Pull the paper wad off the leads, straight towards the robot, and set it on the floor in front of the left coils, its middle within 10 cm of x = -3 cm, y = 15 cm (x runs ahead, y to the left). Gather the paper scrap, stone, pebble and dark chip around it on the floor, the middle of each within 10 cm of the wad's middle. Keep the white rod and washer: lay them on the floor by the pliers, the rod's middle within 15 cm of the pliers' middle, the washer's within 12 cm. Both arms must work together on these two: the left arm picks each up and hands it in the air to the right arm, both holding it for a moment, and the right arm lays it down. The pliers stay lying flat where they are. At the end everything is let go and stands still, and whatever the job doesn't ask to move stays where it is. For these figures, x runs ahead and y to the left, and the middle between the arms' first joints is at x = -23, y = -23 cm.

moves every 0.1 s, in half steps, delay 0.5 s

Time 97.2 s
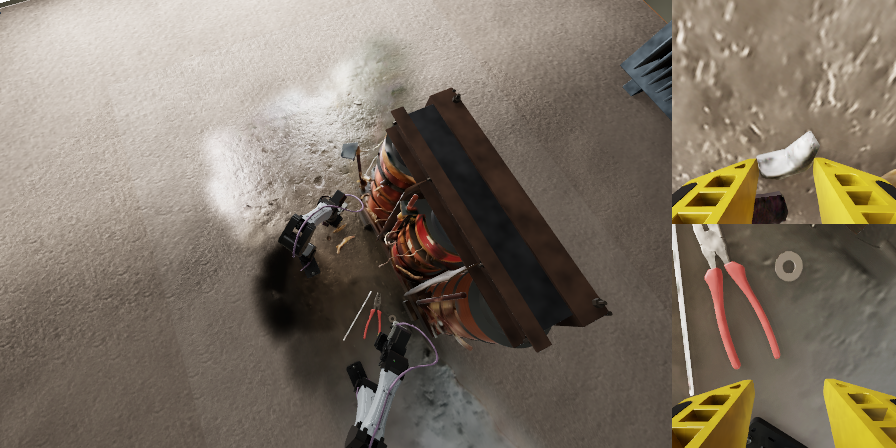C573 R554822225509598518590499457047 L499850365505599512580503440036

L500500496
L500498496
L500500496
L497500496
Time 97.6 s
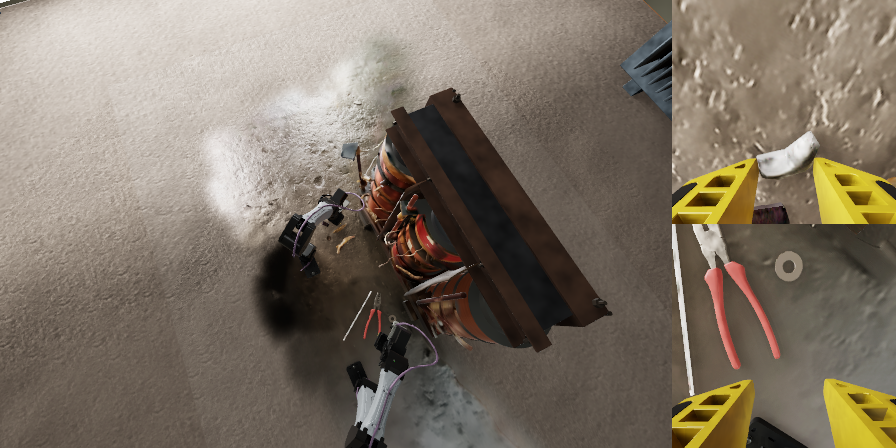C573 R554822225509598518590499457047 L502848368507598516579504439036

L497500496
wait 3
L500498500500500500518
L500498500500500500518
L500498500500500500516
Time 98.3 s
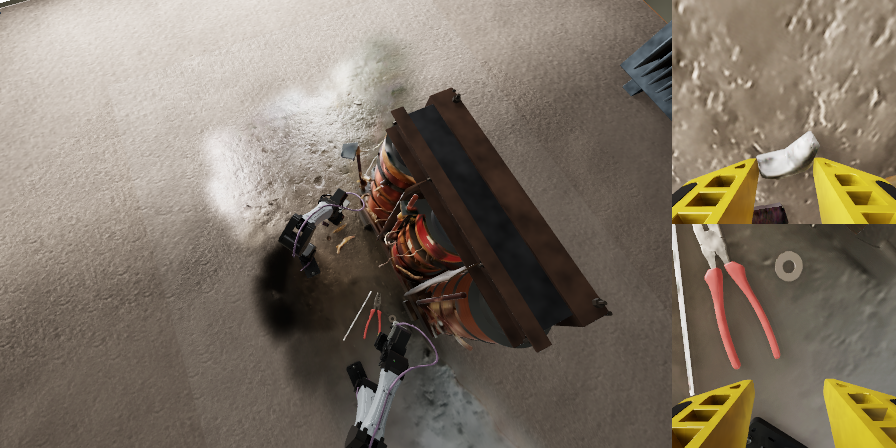C573 R554822225509598518590499457047 L502848367508599515579503439036

hold
hold
hold
L487476481494500504500
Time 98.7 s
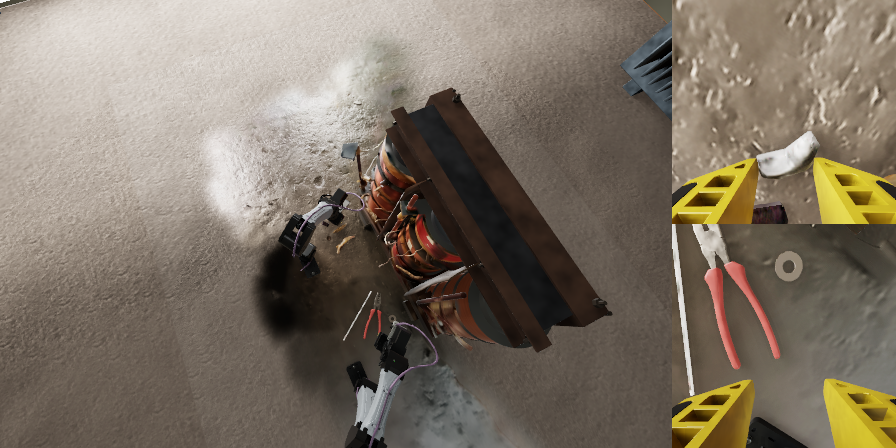C573 R554822225509598518590499457047 L502848367508599515579503439044

L474454461487502509500
L451420430481502513500
L432400404474502519500
L432398404483502512500
L440404416494502504500
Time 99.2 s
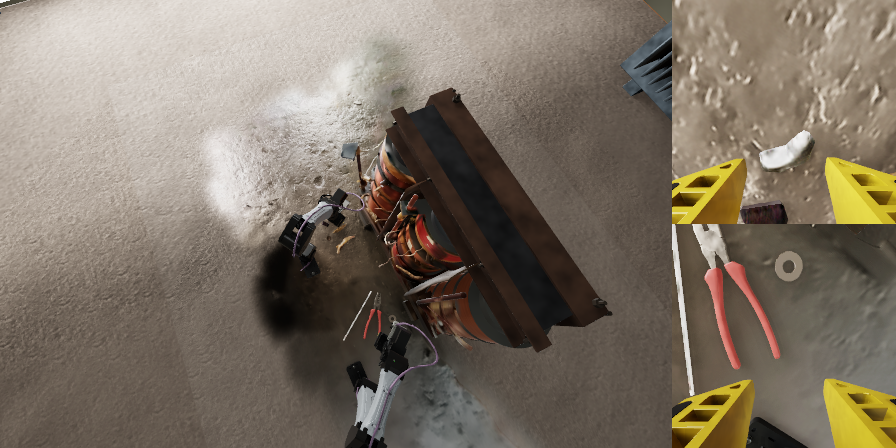C573 R554822225509598518590499457047 L501848367507599514579503439052

L467420458512500493500
L491428496526498483500
L501458512519498487500
L503484512510498494500
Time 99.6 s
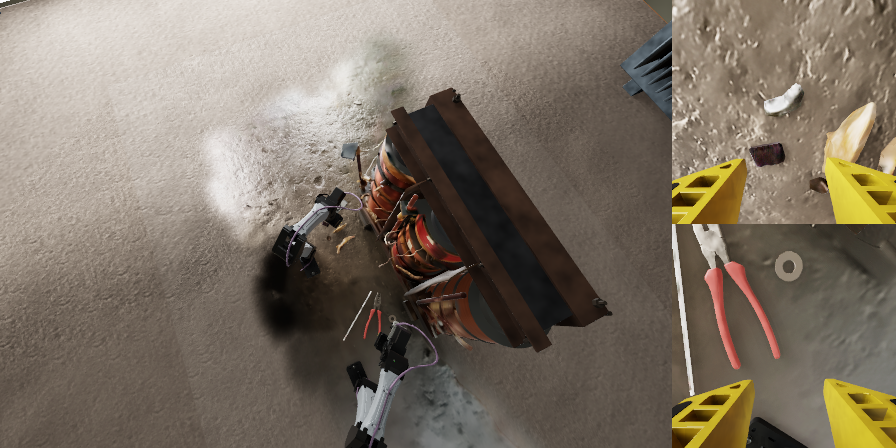C573 R554822225509598518590499457047 L497834360506599512579503438052

L500500509
L501504507
L501504507
L501504507
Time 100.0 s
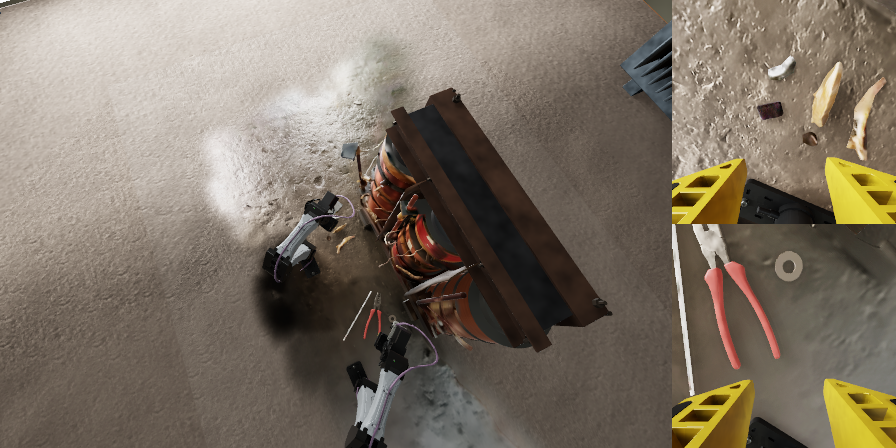C573 R554822225509598518590499457047 L493819354513597522579504438052

L501504507
L502502505
L502502505
hold
hold
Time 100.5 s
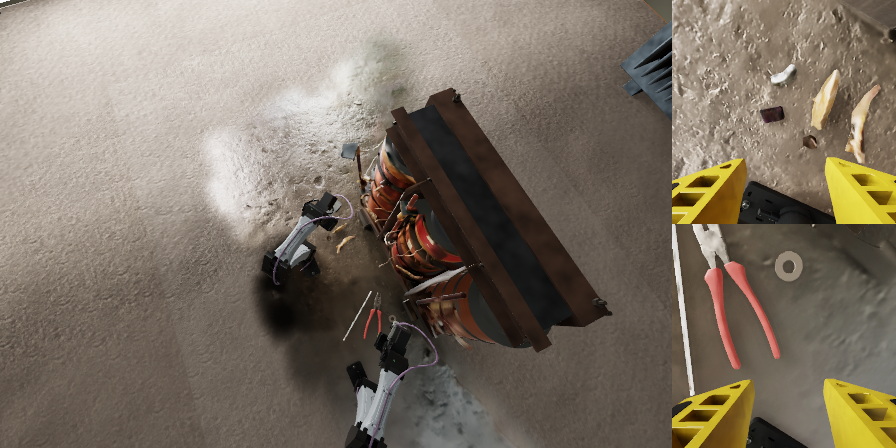C573 R554822225509598518590499457047 L493818355514596524579504439052

hold
hold
hold
hold
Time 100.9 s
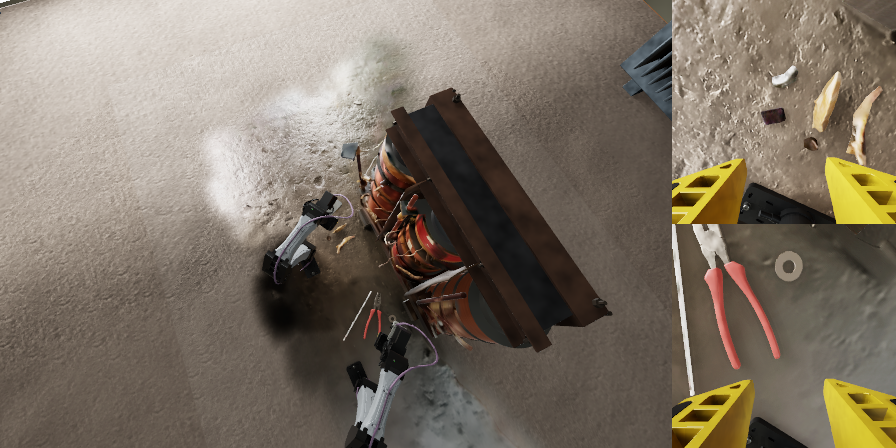C573 R554822225509598518590499457047 L493818355514596524579504439052

hold
hold
hold
hold
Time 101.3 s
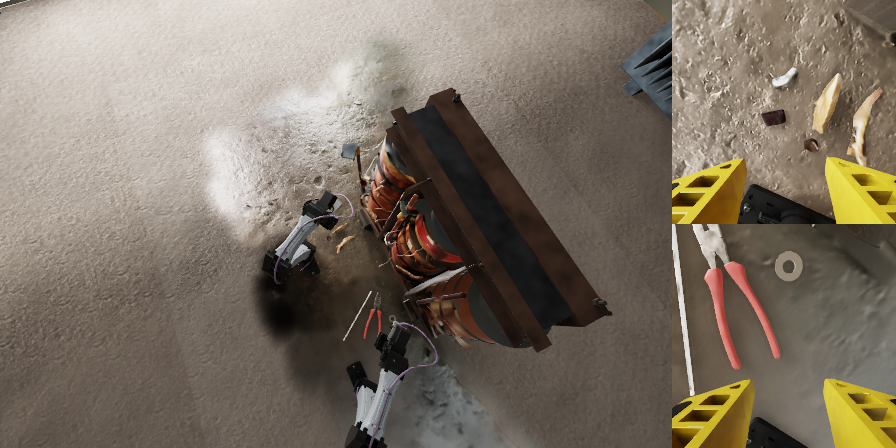C573 R554822225509598518590499457047 L493818356514596524579504439052

hold
hold
hold
hold
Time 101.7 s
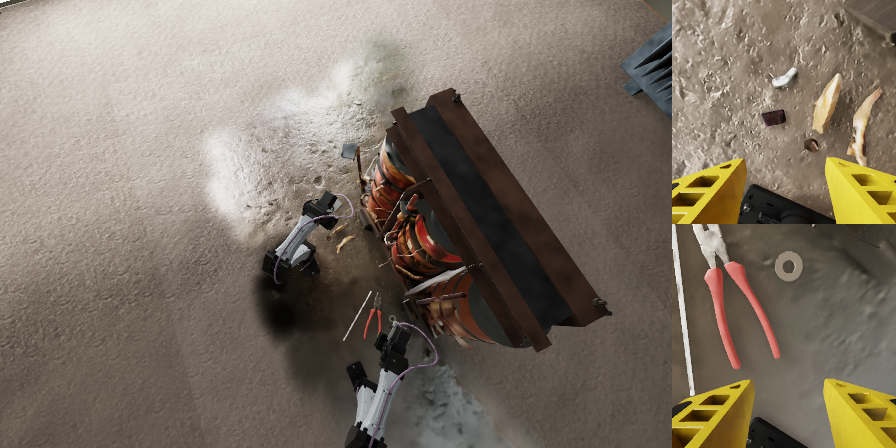C573 R554822225509598518590499457047 L493818356514596524579504439052

hold
hold
hold
hold
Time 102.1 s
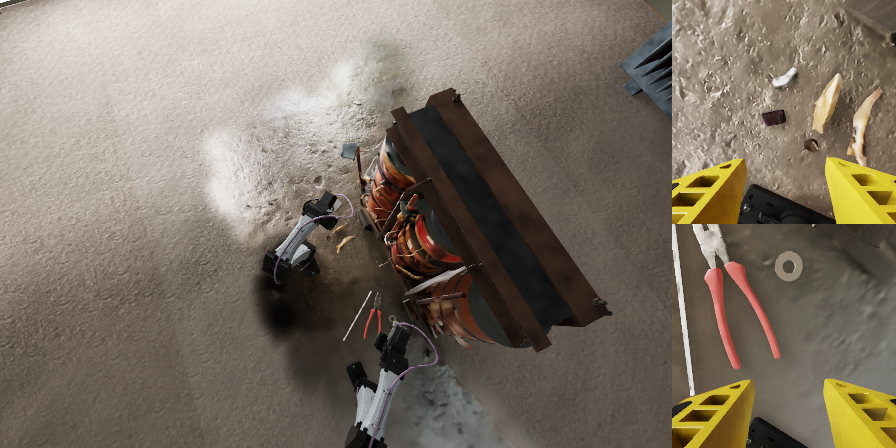C573 R554822225509598518590499457047 L493818356514596524579504439052

done
